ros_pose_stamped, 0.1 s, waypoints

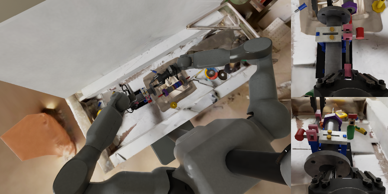R 470 6 113, 5 77 -63, 100 -4 3, 34. L 403 178 163, -1 -27 -96, -100 5 0, 16. Camera 264 182 1069, 16 -9 -98, -52 -85 0
right_pose: {position: {x: 0.4695, y: 0.0059, z: 0.1131}, orientation: {x: -0.646, y: -0.631, z: -0.319, w: 0.287}}
right_gripper: {position: 0.0341}
left_pose: {position: {x: 0.4027, y: 0.1775, z: 0.1629}, orientation: {x: 0.682, y: -0.718, z: 0.094, w: 0.099}}
left_gripper: {position: 0.0159}

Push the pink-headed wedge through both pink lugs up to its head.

right_pose: {position: {x: 0.4695, y: 0.0059, z: 0.1128}, orientation: {x: -0.647, y: -0.631, z: -0.318, w: 0.286}}
right_gripper: {position: 0.0000}
left_pose: {position: {x: 0.4018, y: 0.1688, z: 0.1624}, orientation: {x: 0.682, y: -0.716, z: 0.098, w: 0.112}}
left_gripper: {position: 0.0000}
